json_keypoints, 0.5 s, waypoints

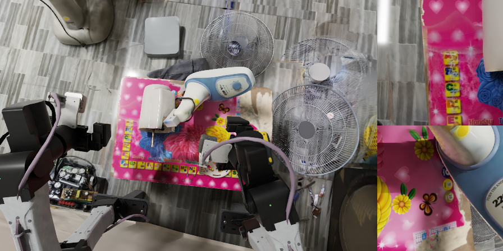R 288 -94 557, 53 35 -78, 84 -8 53, 82. L 272 276 609, 44 -3 -90, -3 -100 2, 94. Camera 224 -20 1219, 12 4 -99, 12 -99 -3
{"right": {"points": [224.9, -135.6, 650.0, 244.7, -89.8, 529.5, 331.0, -98.1, 584.1]}, "left": {"points": [218.5, 279.7, 716.5, 270.2, 218.8, 610.3, 273.2, 332.7, 607.7]}}

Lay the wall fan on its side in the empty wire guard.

{"right": {"points": [244.8, -65.4, 627.4, 258.1, -36.9, 500.9, 320.2, 17.5, 560.8]}}
